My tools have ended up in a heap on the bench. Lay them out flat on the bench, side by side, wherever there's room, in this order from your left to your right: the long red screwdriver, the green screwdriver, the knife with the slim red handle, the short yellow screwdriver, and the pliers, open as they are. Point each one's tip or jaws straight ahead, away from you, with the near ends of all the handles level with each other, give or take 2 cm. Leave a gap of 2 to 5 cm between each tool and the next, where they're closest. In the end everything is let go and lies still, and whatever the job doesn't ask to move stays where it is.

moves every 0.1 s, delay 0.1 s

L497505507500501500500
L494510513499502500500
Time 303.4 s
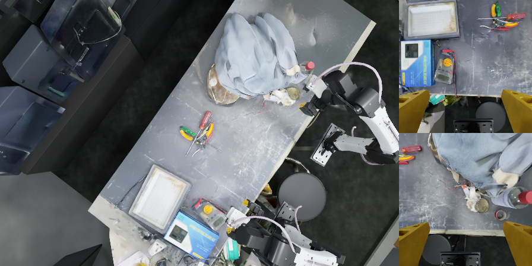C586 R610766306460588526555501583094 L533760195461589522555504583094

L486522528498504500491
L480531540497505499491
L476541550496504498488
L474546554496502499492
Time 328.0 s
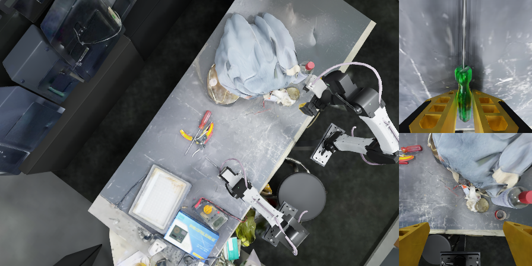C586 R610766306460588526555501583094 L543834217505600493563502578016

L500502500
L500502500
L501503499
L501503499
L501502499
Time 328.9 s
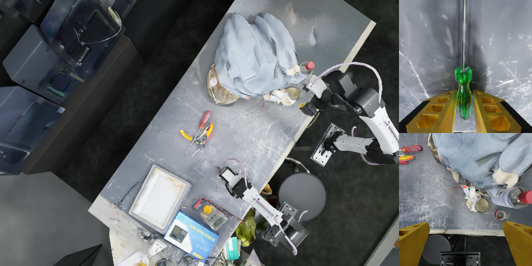C586 R610766306460588526555501583094 L544835217505600493563502578027

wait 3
L498493501502500503500
L497485502504500505500
L491465507509500511500
L485445513515500517500
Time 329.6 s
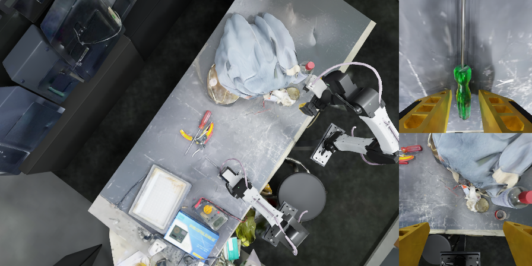C586 R610766306460588526555501583094 L544834217504600494563502578034

L467446530516500521500
L452458543513500522500
L440475554509499519506
L436486554505498517506
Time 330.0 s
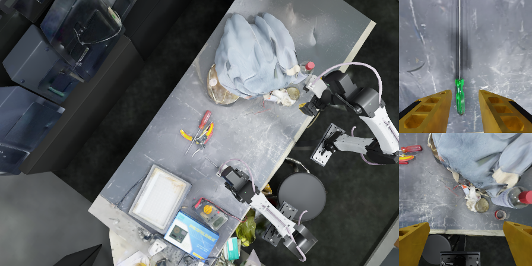C586 R610766306460588526555501583094 L535821228485598511563501578035

L435492553504496516507
L435491553504496517500
L433488555505495518505
L433487555505494518500
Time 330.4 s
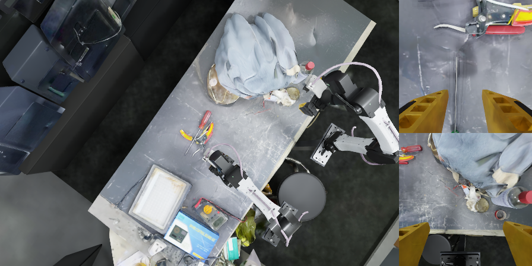C586 R610766306460588526555501583094 L515821246471594516561506579044

L434488553506494517505
L435489552506493517500
L444494541505494514500
L454499532503494512500
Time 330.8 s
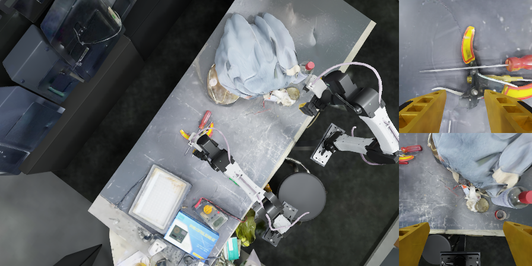C586 R610766306460588526555501583094 L496822265456588520556509582049

L468503519502496508500
L477505511501497506500
L485499505501498505500
L488492503501498505500
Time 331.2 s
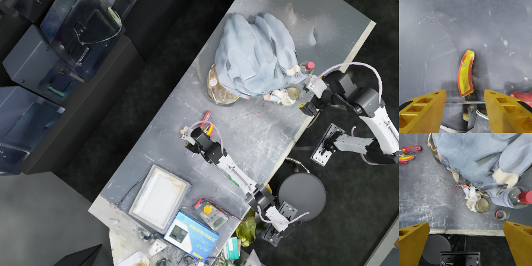C586 R610766306460588526555501583094 L489827271452585520554511584049

L489488502501498505500
L490488501501498504500
L490488502501498504500
L490488502501498504500
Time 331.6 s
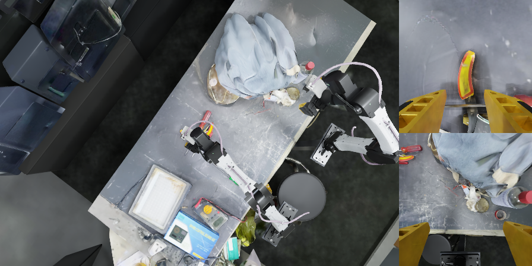C586 R610766306460588526555501583094 L488827271451585520554511584049

L490489501501499504500
L491491501501499504500
L492491500500499504500
L492492500500499503500
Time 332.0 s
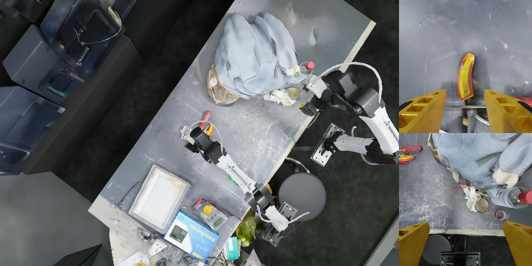C586 R610766306460588526555501583094 L488826272450584521553511584049

L492492499500499503500
L492492500500499503500
L492492500500499503500
L492492500500499503500
L492492500500499503500
L492492500500499503500
L493493499500499503500
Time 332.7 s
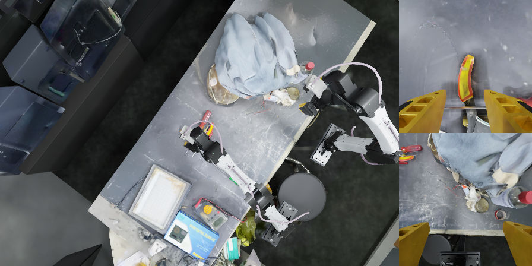C586 R610766306460588526555501583094 L487826272450584521553511584049

L496496498
L498498498
L498499499
L498499499
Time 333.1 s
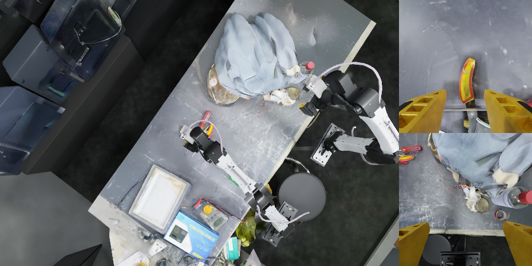C586 R610766306460588526555501583094 L486825272448583521553511584049

L499499499
L499499499
L499499499
L498499499
L496505501
L493512502
L492516504
L492517504
L493512504
L493506503
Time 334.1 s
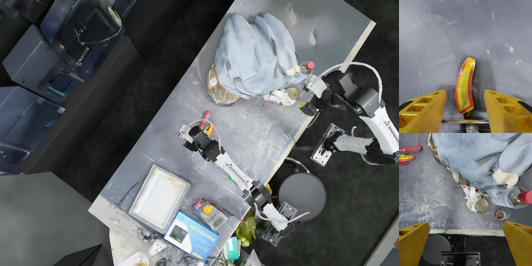C586 R610766306460588526555501583094 L485831274449584520553512584049

L494500502
L495498502
L495497501
L495497501
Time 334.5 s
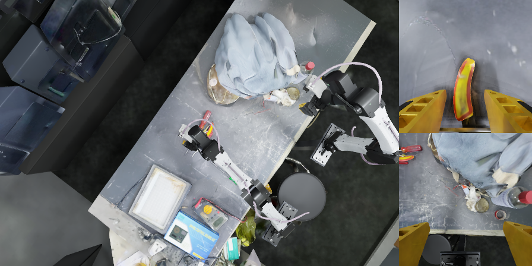C586 R610766306460588526555501583094 L485832274449584520553512584049

L496498501
L496498501
L496498500
L496498500
L496498500
L496498500
L496498500
L496498500
L497499500
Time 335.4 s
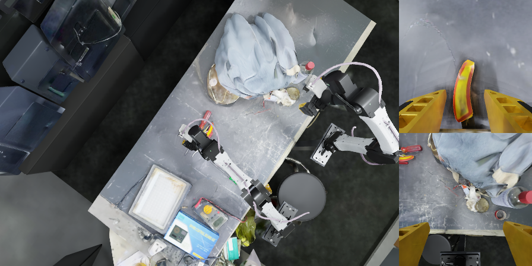C586 R610766306460588526555501583094 L484832274449583521553512584049

L497500499
L498500499
L498500499
L498500498
L499501498
L499500498
L499501498
L499501498
L499501498
L499501498
L499501498
L499501498
L499501498500499500460
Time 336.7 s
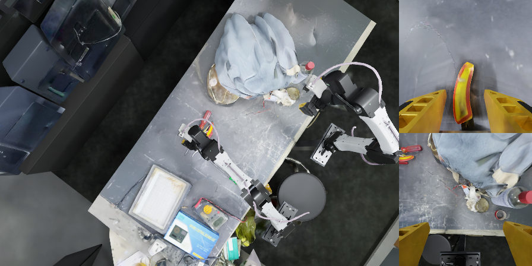C586 R610766306460588526555501583094 L484832275448583521553512584049

L499501498500499500460
L499501498500500500473
L499501498500500500477
L499501498500500500477
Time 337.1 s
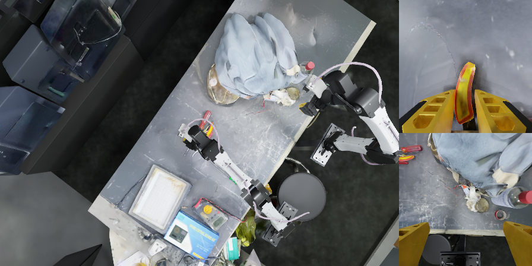C586 R610766306460588526555501583094 L484832275448582521553512584024

L500501498500499499477
L499496498501499500490
L499490499502499501490
L498479499503499502490
L498469500505499503490
L505452501504505504490
L512435502504510505490
L534437503497524502490
L554445504492537499490
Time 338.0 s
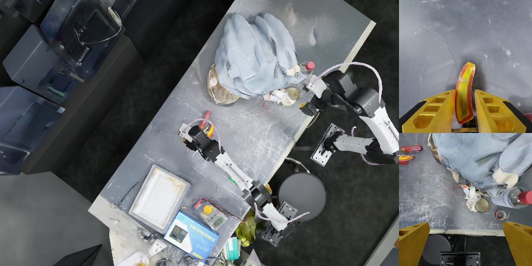C586 R610766306460588526555501583094 L485827274448582522557514581024

L569462506489547496490
L577478509488552494490
L584487512489556492490
L586488512491557491490
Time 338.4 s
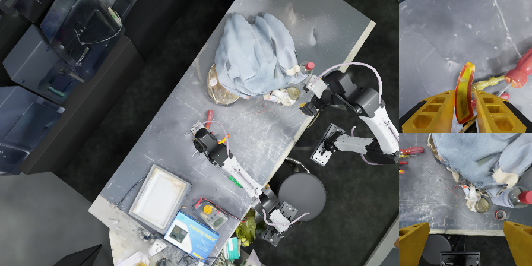C586 R610766306460588526555501583094 L502821272464589527584519551024

L588488510495559491490
L587488508498559490490
L588488506501560489490
L588488506504559489490
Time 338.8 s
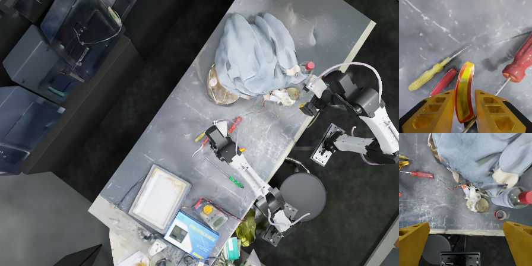C586 R610766306460588526555501583094 L526823273492596528600509497024

L589487506509559487490
L590486504511558486490
L591486504515557483490
L591488504517556482490
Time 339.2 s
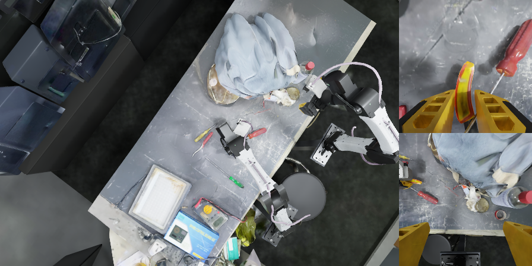C586 R610766306460588526555501583094 L550823272521595525583497444024

L592491503519553479490
L592495501520551477490
L581505500518543477490
L570512499516536479490
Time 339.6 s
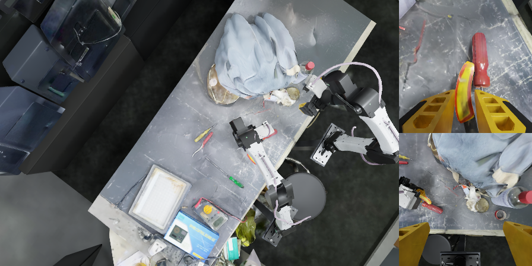C586 R610766306460588526555501583094 L574822272548586519542497409024

L550516497512524483490
L535517496508515486490
L523516496504508490490
L518517495501504492490
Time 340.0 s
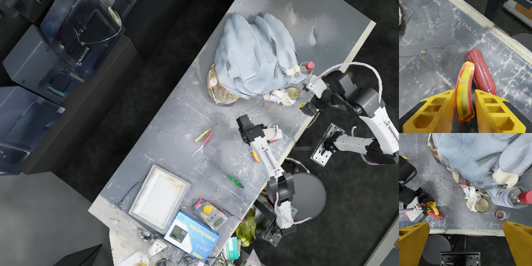C586 R610766306460588526555501583094 L585828272562577515518505402024

L516515493498502493490
L516512493497501493490
L515508493497501494490
L514506493497501494490
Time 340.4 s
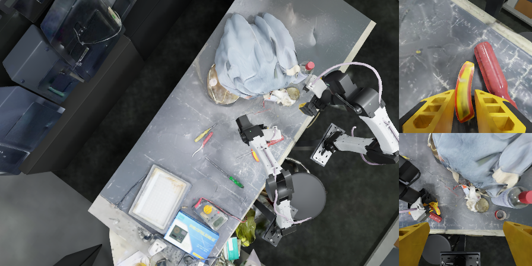C586 R610766306460588526555501583094 L586831272563576515516506401024

L514506493497501494490
L514506493498501494490
L514506493498501494490
L515506493497501494490
L514505493497501494490
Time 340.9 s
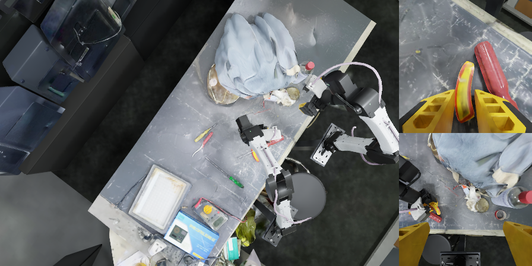C586 R610766306460588526555501583094 L586831272563576515516506401024

L514505493497501494490
L514505493497501494490
L514505493497501494490
L514505493497501494490
L513505495498501495490
L512504496498501495490
L510502497498500496490
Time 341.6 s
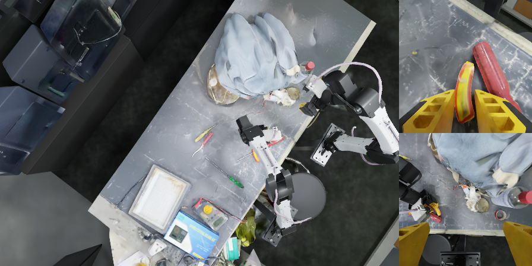C586 R610766306460588526555501583094 L587832271564575514515506401024

L508501498499500496490
L507501498499500497490
L506501498498500497490
L506501499498500497490
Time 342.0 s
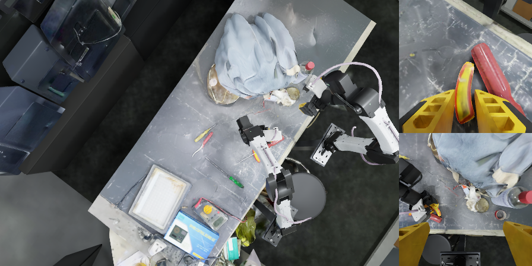C586 R610766306460588526555501583094 L588832271565575514515506401024

L506501499499500497490
L504494499499500499490
L503487498500501500490
L507488497500502500490
L511490496501503500490
L509493498501503500490
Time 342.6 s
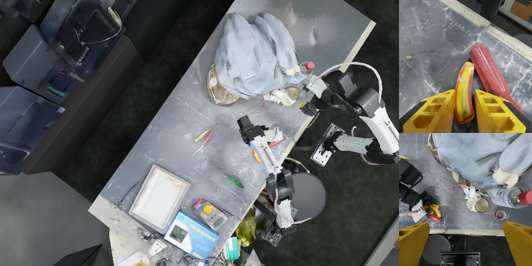C586 R610766306460588526555501583094 L589832270566574512514504401024

L506496498
L504494500
L503494500
L503494500
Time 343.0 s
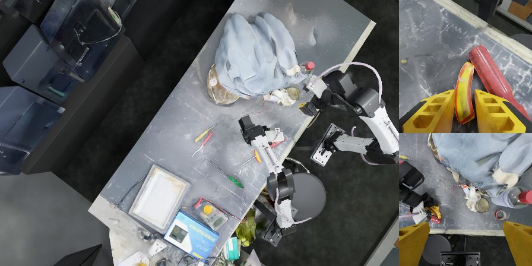C586 R610766306460588526555501583094 L590833269566574511511504401024

L503494500
L502494500
L503494500
L503494500
L503493500
L503493500
L502493500
L503494500
L503493500
L502493500
L503493500
L502494500
L503494500
L503494500
L502494500
L502493500
L502494500
L503494500
L502493500
L502494500
L502494500
L502493500
L502493500501500501514
L502493500501500501513
L502493500501500501511
L501493501
L500493501
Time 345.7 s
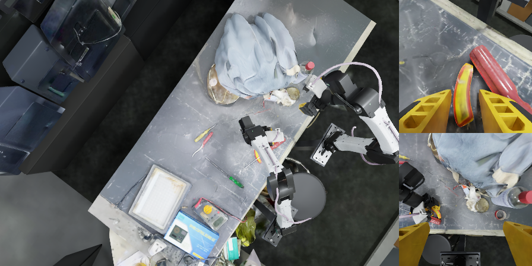C586 R610766306460588526555501583094 L591833269567573511512504401035

L500492501
L499484502503500503500
L499475504506500504500
L498462504499490505500
L497449504492479507500
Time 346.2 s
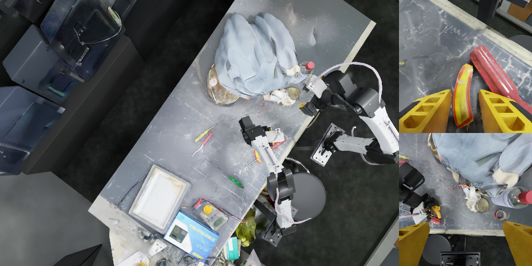C586 R610766306460588526555501583094 L591833268567573511512503401035

L496447503478464507500
L495453501467451507500
L495467497459442505506
L495477493454437504506
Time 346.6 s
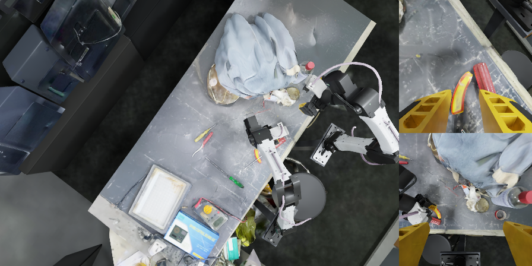C586 R610766306460588526555501583094 L592823270560579513542483411037

L494480491454434504505
L494479492456432506500
L494477492458430507500
L494477492460429507500
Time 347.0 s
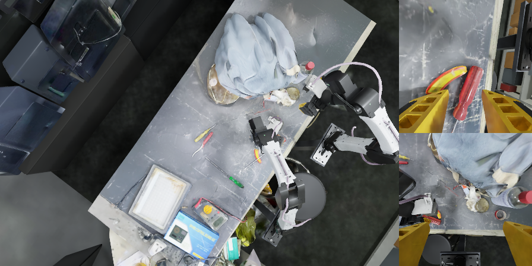C586 R610766306460588526555501583094 L593823269551586505582453467042

L493479492462427508505
L492480492464426509505
L491481493466425510500
L491481493469424511500
